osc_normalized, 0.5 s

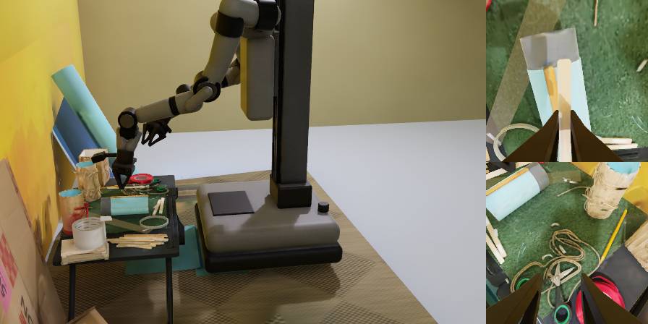R 421 -178 179, 55 53 -65, 70 -71 1, 34. L 509 65 106, 17 -2 -99, -17 -98 -1, 10. Base. Camera 372 1827 820, -15 -93 -34, -99 16 0

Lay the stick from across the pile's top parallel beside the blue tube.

[0.024, 0.009, 0.042, 0.008, -0.021, 0.006, 0.26, 0.103, -0.421, -0.029, -0.034, -0.057, 0.256, 0.85, 0.000, 0.000, 0.000]
